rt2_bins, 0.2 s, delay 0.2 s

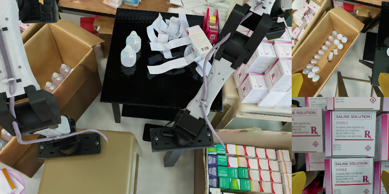R 308 -491 196, -11 -31 -94, -99 6 10, 92. L 280 231 321, 48 1 -88, 0 -100 -1, 94. Camera -248 -9 895, 42 -7 -91, -9 -100 4

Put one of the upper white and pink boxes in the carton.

0 128 128 125 128 128 128 1 128 128 128 128 128 128 0
